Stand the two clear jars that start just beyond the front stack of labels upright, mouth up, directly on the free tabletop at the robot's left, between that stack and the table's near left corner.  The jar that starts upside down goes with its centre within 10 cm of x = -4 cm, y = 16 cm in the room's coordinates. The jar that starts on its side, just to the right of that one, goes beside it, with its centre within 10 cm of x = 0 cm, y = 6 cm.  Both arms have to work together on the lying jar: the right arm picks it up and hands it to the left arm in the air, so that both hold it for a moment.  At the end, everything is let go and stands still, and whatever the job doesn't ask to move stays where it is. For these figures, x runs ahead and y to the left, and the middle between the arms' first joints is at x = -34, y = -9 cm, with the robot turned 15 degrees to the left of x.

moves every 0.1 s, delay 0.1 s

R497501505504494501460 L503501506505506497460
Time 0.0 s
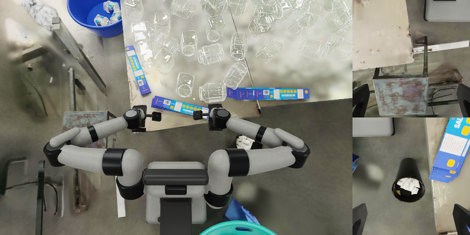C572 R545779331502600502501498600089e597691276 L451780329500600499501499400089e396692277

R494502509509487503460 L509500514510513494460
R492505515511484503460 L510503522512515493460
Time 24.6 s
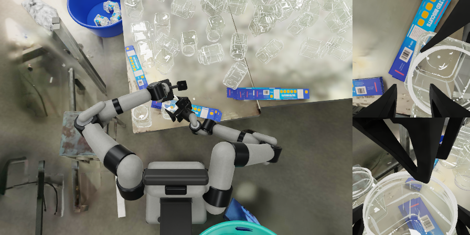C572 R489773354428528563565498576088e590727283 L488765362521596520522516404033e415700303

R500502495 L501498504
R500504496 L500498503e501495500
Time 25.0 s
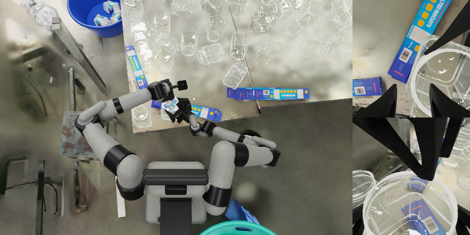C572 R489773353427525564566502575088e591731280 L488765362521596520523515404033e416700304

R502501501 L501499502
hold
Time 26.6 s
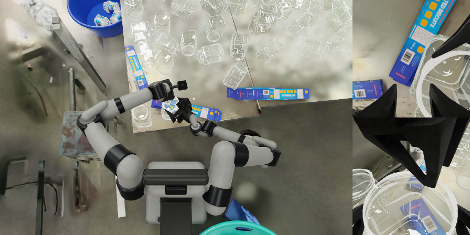C572 R489774353427526564566501575088e591730280 L488770365521596520522516404033e417702305

L500509498498500501494
L499509498
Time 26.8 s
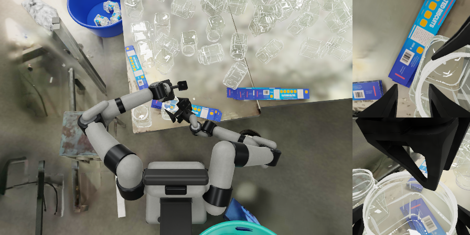C572 R489774353427526564566501575088e591730280 L488771365521596520522515404029e417702305

L498508498
L498506498498500501494
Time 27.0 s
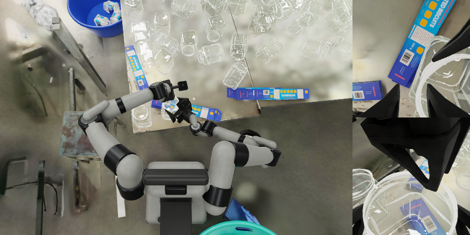C572 R489774353427526564566501575088e591730280 L488772365521596520522515404027e418703305

L499504498499500501494
L500503497499500500488
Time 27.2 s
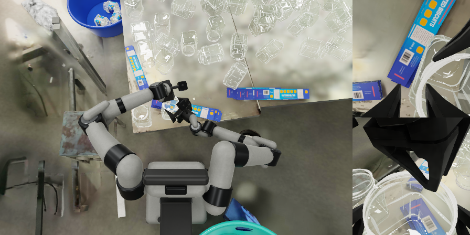C572 R489774353427526564566501575088e591730280 L488772365520596519522515404023e418703305

L499503498499500500488
L498503498499500501490
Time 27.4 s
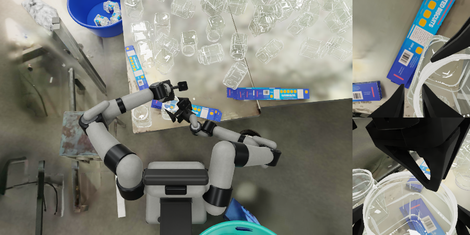C572 R489773354428526564566500575088e591730280 L489773364521596519522514404014e418703305

L497501500500500501493
R499500498 L497500501500500501495
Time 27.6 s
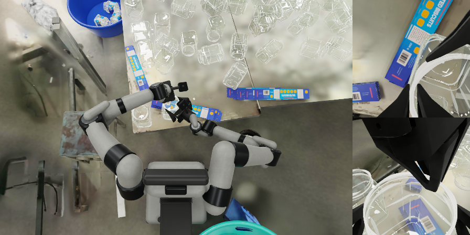C572 R489773354428526564566500575088e591730280 L489773364521596518522514403007e418703305

L498500501500500500495
L499501500500500500495
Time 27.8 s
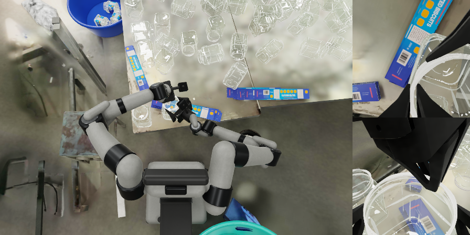C572 R489773354428526564566500575088e591730280 L489773364521596518522514403006e418703305

L499501500500500500495
L499500501500500500504
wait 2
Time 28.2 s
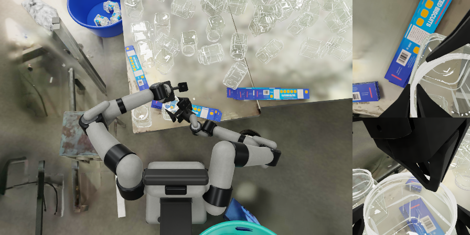C572 R489773354428526564566500575088e591730280 L489773364521596518522513403006e418703305

hold
R499499500500500501514
hold
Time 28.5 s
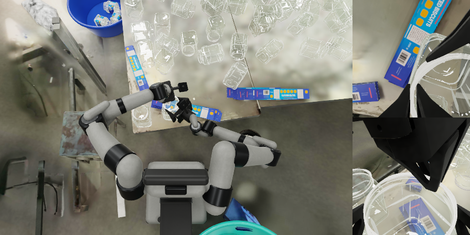C572 R489773354428526564566500575088e591730280 L489773364521596518521513403006e418703305

hold
hold
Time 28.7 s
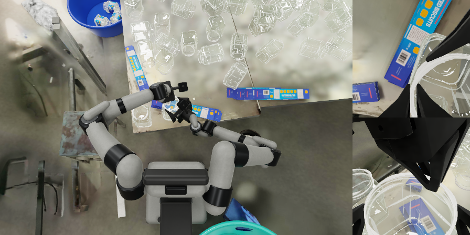C572 R489773353427526564566500575089e591730280 L489773364521596518521513403006e418703305

hold
L502499499
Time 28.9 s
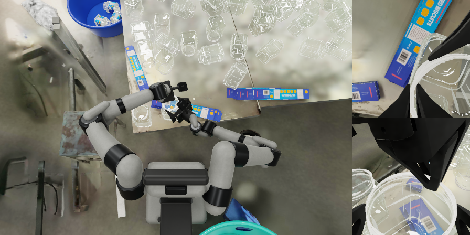C572 R489773353427526564566500575089e591730280 L488773364520596518522513403006e418703305

R506498496 L502499499
R511495492 L502499499
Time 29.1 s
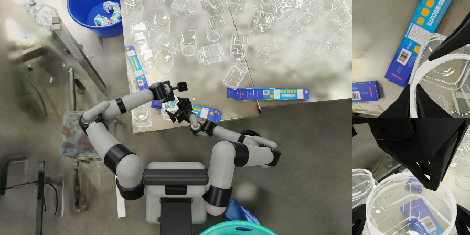C572 R489773353427526564566500575089e591730280 L488773364520596518522513403006e418703305

R519492486 L496504495
R524490482 L490509491501500499500
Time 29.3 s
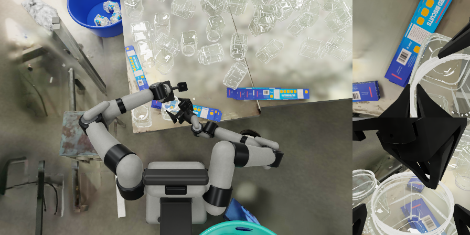C572 R491771351427525563566501575089e593727278 L488774364520596518522513403006e417703305

R527490481 L482518487
R526490483 L479528482500500500500
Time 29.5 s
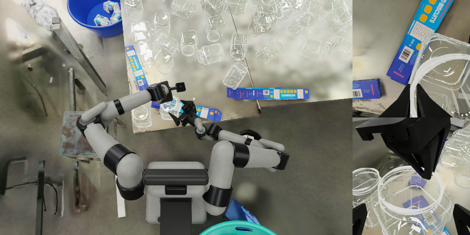C572 R496769347427525563566501575089e596722275 L485775363521596520522515404006e415704303

R518494489 L484522486
R516495491 L490519490
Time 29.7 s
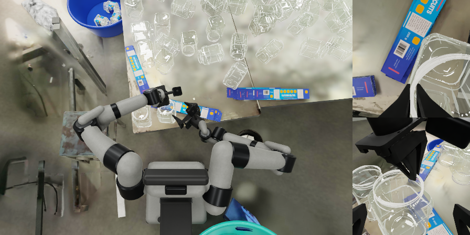C572 R500767343427526564566501575089e599716272 L481780360520596520523515404006e412705301

R515494490 L496518494501501499500
R514492489 L495519493
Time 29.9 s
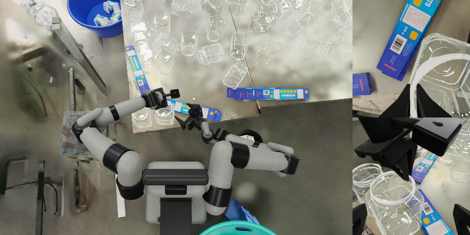C572 R502766341427525564566502575089e600713271 L479783360520596521523516404006e411706299

R513496493 L494519491
R510496494 L497515495501500499500
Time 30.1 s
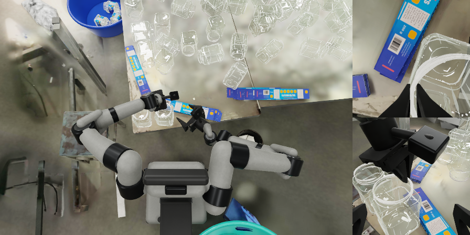C572 R505764339427526564566502575089e601709269 L478787358521596521522516404006e410708298

R508497495e499482499 L500511499
R507497496e498483500 L500511497
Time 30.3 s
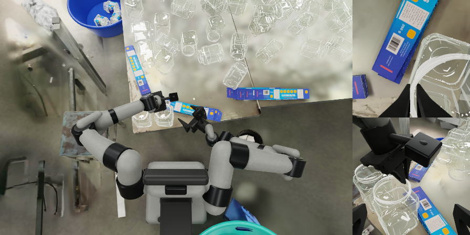C572 R506764337427526563566502575089e601706268 L478789358522595522522517404006e409709297

R508496502 L500509497
R506495502 L500508498
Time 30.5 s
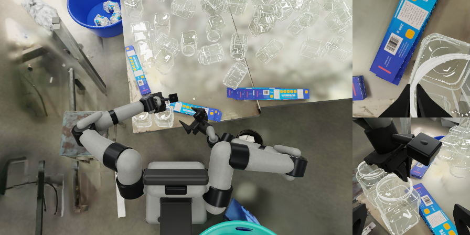C572 R508764336427526563566501575089e601703268 L477791358522595522522517404006e409710297

R503499500 L501508498
L501507498
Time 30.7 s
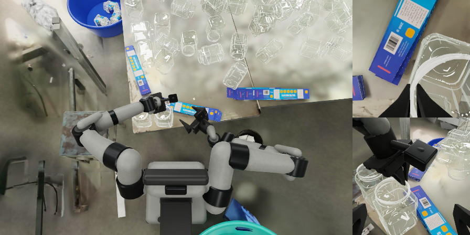C572 R508763336427526564566501575089e601702267 L477792358522595522522517404006e409711297

L502507498
L503507498
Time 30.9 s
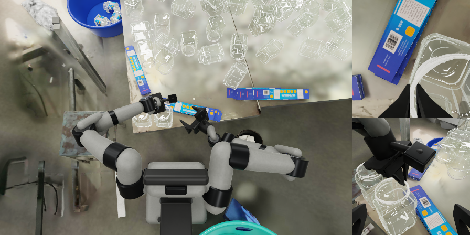C572 R508763336427526564566501575089e601702267 L476793358521595522522517404006e409711297

Re498494503 L504505498
Re498494503 L505503497
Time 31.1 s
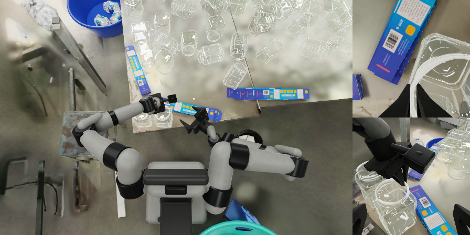C572 R509763336427526563566501575089e601702267 L476794358521595522523517404006e409711297

R501499504 L504502497
R500498502 L504501497
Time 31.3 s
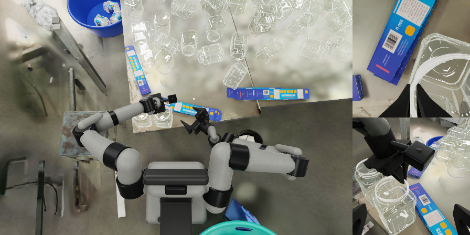C572 R509763336427526564566500575089e600701268 L476794358521595522523517404006e409712297

R500501498 L504501497
R500502498 L504501498
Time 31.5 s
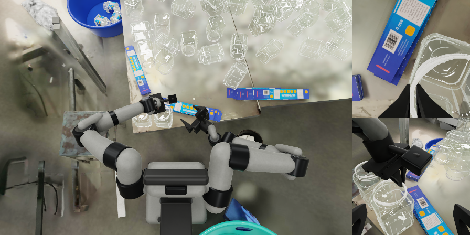C572 R509763337427526564566500575089e600701268 L476794358521595522523517404006e409712297

L503502498
L502501498
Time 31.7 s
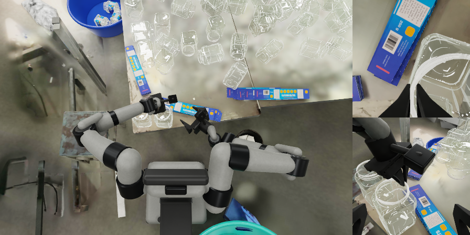C572 R509763336427526563566500575089e600701268 L477794358521595522522517404006e409712297

L501501498
L501501498
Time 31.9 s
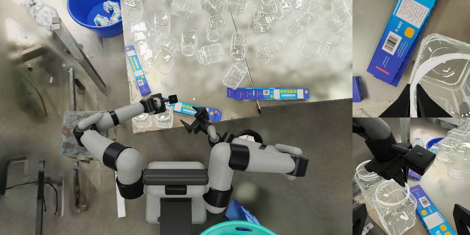C572 R509763336427526563566500575089e600700268 L477794358522595522522517404006e410712297

L500501498
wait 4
L499501499500500500523
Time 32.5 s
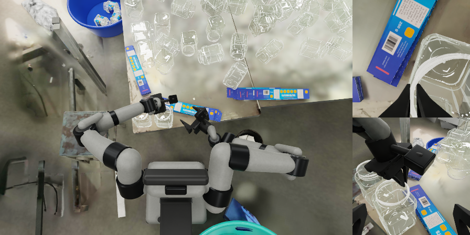C572 R509763336427526563566500575089e600700268 L477794358522595522522517404006e410712297

L499501499500500500523
L499500501501500500515
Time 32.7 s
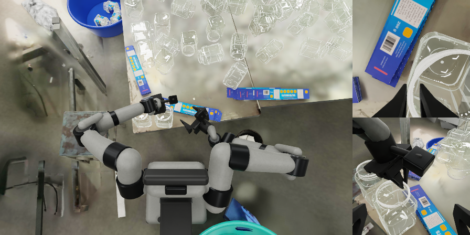C572 R509763336427526563566500575089e600700268 L477795357522595521522516404020e410712297

L499496506
L499496505
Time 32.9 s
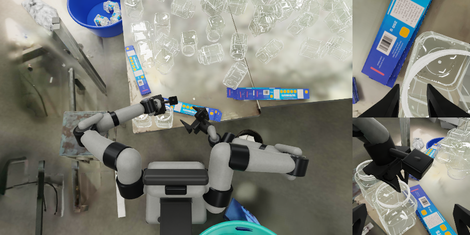C572 R509763336427526563566500575089e600700268 L477796356522595521522516404027e410712297

L499497504
L499498503
L499491502
L499484501
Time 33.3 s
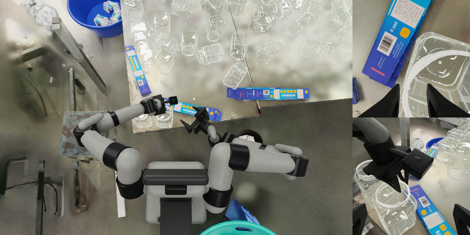C572 R509763336427526563566500575089e600700268 L477796356522595521522516404027e409712297

L498471500
L496463500
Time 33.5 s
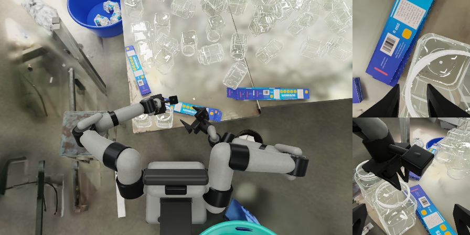C572 R509763336427526563566500575089e600700268 L478792356522595522521518404027e409710297

L488459496499499501526
L481460492499499501526
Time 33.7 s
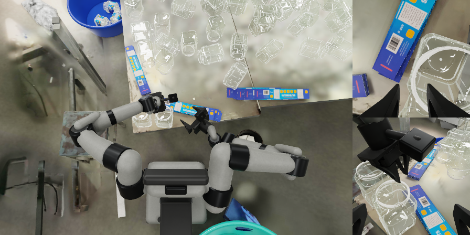C572 R509763336427526563566500575089e600700268 L477787356522595523521518404027e408707296

L476469491499499501540
L476476492499499501538
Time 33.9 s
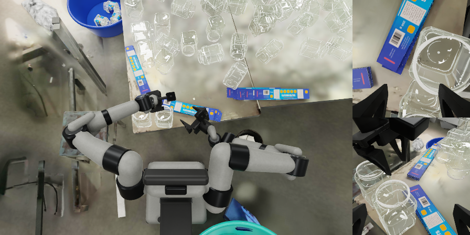C572 R509763336427526563566500575089e600700268 L473777355522595523521518404057e405700293

L486488494499499500526
L496494497499500499508
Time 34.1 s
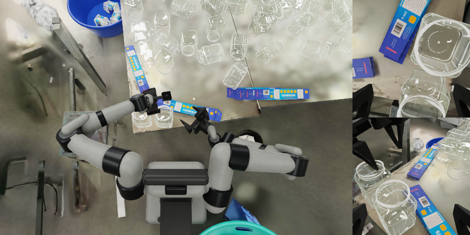C572 R509763336427526563566500575089e600700268 L469774354521595523522518404081e403697290

L502498498
L502499498
